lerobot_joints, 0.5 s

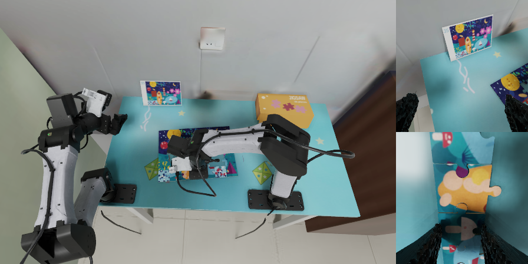R joints 73 102 62 -49 0 -25, 91 -19 15, 1 2 -100, 99 12 1, 44. L joints 15 37 40 -43 31 23, 231 282 198, 76 -33 -57, -39 -92 1, 94. Camera -195 -25 826, 50 1 -87, 4 -100 1
{"right_j1.pos": 72.7, "right_j2.pos": 102.0, "right_j3.pos": 61.9, "right_j4.pos": -48.6, "right_j5.pos": 0.3, "right_j6.pos": -24.6, "right_grip.pos": 47, "left_j1.pos": 15.3, "left_j2.pos": 36.8, "left_j3.pos": 39.6, "left_j4.pos": -43.5, "left_j5.pos": 31.0, "left_j6.pos": 23.1, "left_grip.pos": 100}

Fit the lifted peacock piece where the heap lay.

{"right_j1.pos": 72.7, "right_j2.pos": 102.5, "right_j3.pos": 61.0, "right_j4.pos": -48.2, "right_j5.pos": 0.6, "right_j6.pos": -24.5, "right_grip.pos": 65, "left_j1.pos": 15.3, "left_j2.pos": 36.8, "left_j3.pos": 39.6, "left_j4.pos": -43.5, "left_j5.pos": 31.0, "left_j6.pos": 23.1, "left_grip.pos": 100}
